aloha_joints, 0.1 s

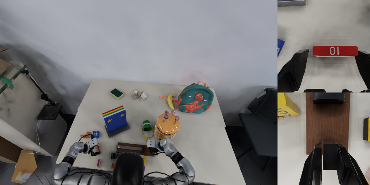R joints -47 -64 39 -13 13 36 67, 254 -133 31, 1 43 -90, 100 -1 0, 14. L joints -10 83 -22 9 -41 -2 -54, 237 246 15, 30 -57 -76, -88 -47 1, 66. Camera -78 -38 1030, 64 3 -77, 8 -100 3
[-0.179, 1.450, -0.386, 0.157, -0.721, -0.029, -0.935, 0.81, -0.823, -1.123, 0.676, -0.219, 0.232, 0.626, 1.167, 0.17]

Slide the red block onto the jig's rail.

[-0.179, 1.450, -0.386, 0.157, -0.721, -0.029, -0.935, 0.32, -0.823, -1.123, 0.676, -0.219, 0.232, 0.626, 1.167, 0.00]
